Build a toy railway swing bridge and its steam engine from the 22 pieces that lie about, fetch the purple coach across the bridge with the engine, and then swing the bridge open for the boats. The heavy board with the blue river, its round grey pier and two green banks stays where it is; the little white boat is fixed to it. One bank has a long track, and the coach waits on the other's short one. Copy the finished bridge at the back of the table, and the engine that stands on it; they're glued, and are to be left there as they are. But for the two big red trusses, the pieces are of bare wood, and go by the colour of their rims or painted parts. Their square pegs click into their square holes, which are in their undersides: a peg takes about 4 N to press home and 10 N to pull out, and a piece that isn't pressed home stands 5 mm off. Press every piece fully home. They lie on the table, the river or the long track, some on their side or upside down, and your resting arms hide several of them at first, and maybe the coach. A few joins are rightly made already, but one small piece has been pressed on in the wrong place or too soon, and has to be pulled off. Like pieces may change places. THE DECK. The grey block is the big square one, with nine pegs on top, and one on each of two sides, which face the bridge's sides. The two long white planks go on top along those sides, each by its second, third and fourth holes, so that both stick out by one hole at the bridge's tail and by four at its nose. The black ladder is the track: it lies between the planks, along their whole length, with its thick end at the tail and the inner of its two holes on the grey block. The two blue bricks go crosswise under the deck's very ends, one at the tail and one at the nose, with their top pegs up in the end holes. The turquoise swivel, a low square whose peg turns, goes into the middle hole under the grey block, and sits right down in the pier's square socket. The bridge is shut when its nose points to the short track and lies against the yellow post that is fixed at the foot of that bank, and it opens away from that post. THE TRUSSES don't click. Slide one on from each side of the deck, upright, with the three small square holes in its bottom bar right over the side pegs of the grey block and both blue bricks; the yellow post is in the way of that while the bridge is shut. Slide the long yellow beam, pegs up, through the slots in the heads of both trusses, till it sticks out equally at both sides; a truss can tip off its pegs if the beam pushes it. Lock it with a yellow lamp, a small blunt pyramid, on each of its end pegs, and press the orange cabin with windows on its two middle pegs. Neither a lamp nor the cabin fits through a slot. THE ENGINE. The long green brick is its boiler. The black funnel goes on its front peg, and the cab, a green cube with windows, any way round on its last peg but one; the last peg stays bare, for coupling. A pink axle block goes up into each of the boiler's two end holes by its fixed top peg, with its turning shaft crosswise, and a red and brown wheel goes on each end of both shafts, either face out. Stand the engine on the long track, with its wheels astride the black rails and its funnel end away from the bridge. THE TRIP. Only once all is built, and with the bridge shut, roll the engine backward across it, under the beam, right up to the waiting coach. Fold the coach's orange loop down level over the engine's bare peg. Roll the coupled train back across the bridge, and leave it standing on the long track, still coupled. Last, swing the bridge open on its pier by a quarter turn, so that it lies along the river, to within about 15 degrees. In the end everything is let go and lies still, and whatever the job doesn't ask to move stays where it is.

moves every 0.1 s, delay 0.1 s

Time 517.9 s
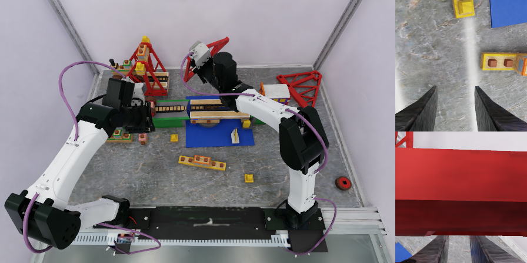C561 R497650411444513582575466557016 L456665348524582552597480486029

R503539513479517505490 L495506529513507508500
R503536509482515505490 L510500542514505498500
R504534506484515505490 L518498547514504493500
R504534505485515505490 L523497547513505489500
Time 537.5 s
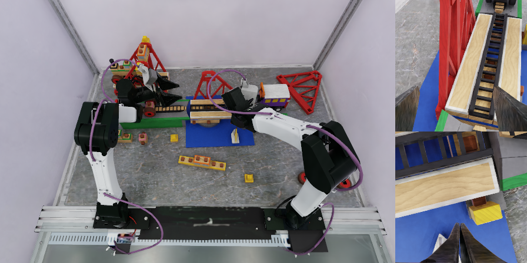C561 R543691374520570568597498474000 L482669396597491524524501403059

R500495500499500503500
R500494500499500503500
R500495500
R501494500
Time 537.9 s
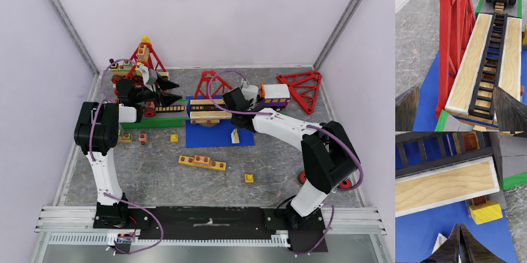C561 R543691374520571568597499474000 L482669396597491524524501403059

R500495500
R500496500
R499498500
R499498501
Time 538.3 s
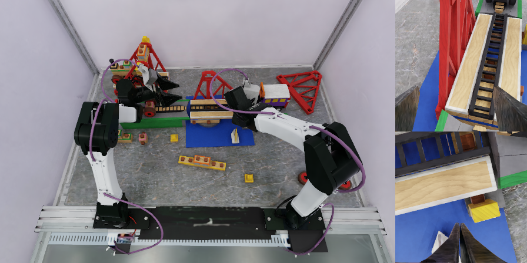C561 R544690374518572567597500474000 L482669396597491524524501403059

R499498502
R499498502
hold
hold
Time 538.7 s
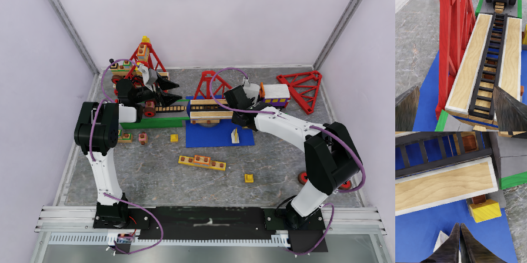C561 R543689374518571568597500474000 L482669396597491524524501403059

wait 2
R501512500
R501522500
R502529501
R503537501500500498500
R503533503
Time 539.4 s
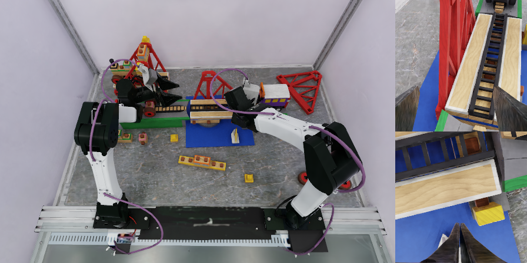C561 R543691375517570569597502474000 L482669396597491524524501403059

R502526506
R503517509
R504512511
R505510515
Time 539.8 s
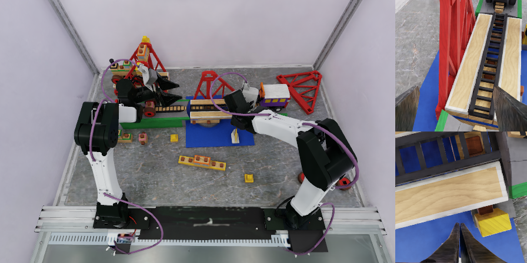C561 R544696376518571569596502473000 L482669396597491524524501403059

R505507519
R505504526
R505502531499497499500
R503501536499497499500
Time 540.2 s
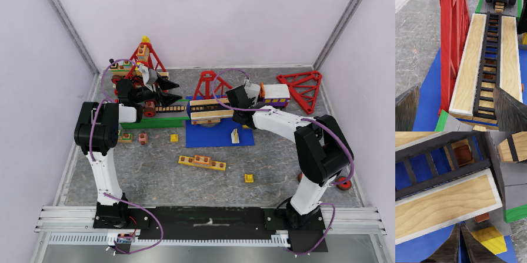C561 R546695382519570568596502471000 L482669396597491524524501403059

R501502536499497498500
R497506534498496497500
R495510532497496497500
R493513531496496497500
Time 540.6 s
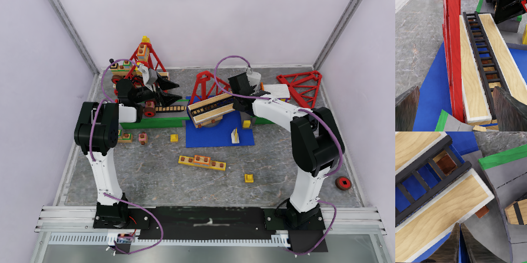C561 R546692394519569570596504471000 L482669396597491524524501403059

R491513530496497497500
R488514527495497497500
R488516522495497497500
R490517514495497497500
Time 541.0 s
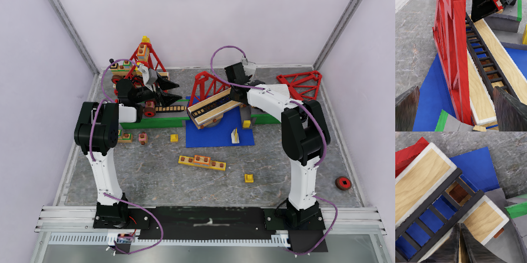C561 R543691405518568571596504471000 L482669396597491524524501403059

R490519510495497497500
R490520507495497497500
R490520508496497497500
R491520506496497497500
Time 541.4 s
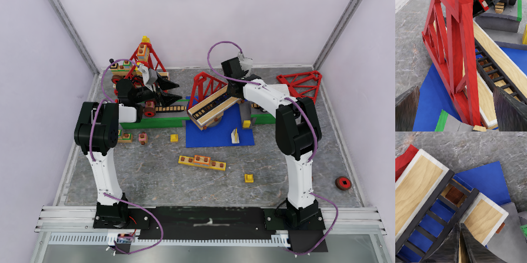C561 R541691410518569570596504471000 L482669396597491524524501403059

R491521505496497498500
R491521505497497498500
R490522505497497498500
R489523505497497498500
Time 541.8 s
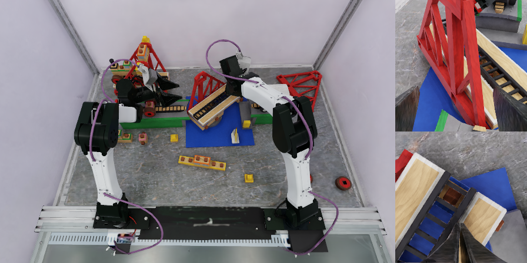C561 R540692412519569570596503471000 L482669396597491524524501403059

R490522504497497498500
R491521501497497498500
R492519498497497498500
R492518498497497498500
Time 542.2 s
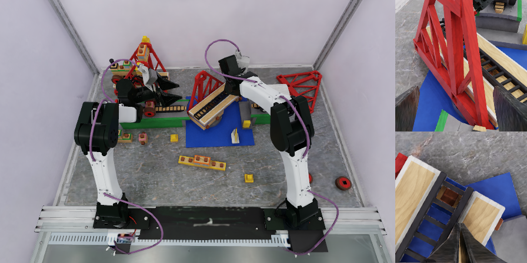C561 R539693414519569570596503471000 L482669396597491524524501403059

R492518498497497498500
R492518498497497498500
R493517498497497498500
R493515497497497499500
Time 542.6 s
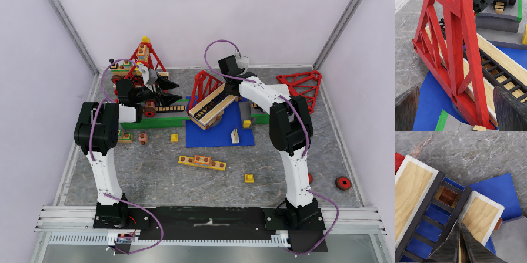C561 R539693414520569570596502471000 L482669396597491524524501403059

R493516497497497499500
R494515497497498500500
R494515497497498500500
R497515496497498500500
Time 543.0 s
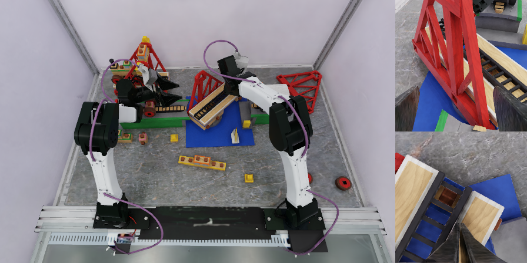C561 R539693414520569570596501472000 L482669396597491524524501403059

R501516494497498500500
R505509493497498500500
R508502492497498500500
R508487491497498501500
R507471491497498501500
R506472491497498501500
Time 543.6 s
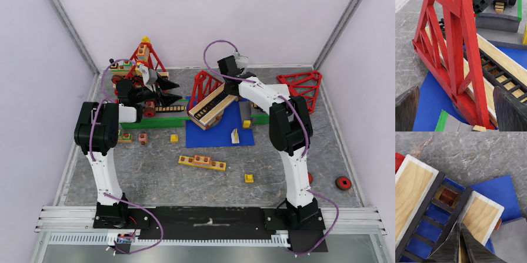C561 R539693414519569570596501473000 L482669396597491524524501403059

R506473491
R508476494
R508478495
R508478495
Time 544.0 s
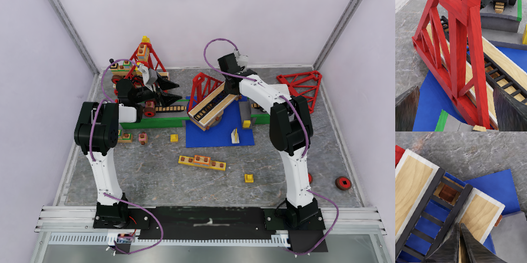C561 R538692413518571568597500474000 L482669396597491524524501403059

R508478496
R507478497
R505481501
R504488502
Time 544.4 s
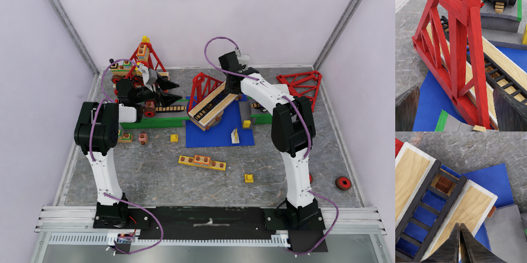C561 R539688411517572567597500475000 L482669396597491524524501403059

R503498503
R501504502
R500505502
R499505501
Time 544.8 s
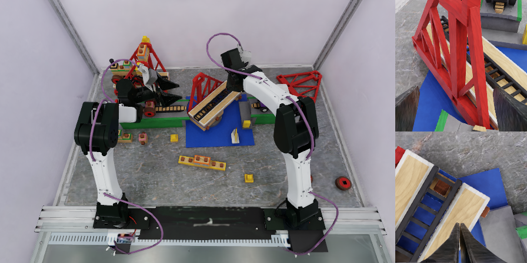C561 R540685411517571569597501475000 L482669396597491524524501403059

R499505501
R499505501
R499505501
R499505501
R500505501
R500505501
R500505501
R500505500
R500506500
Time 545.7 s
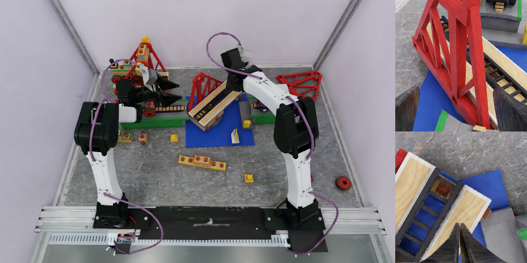C561 R540685412517570569597502475000 L482669396597491524524501403059

R500506500
R501505500
R501503500
hold
hold
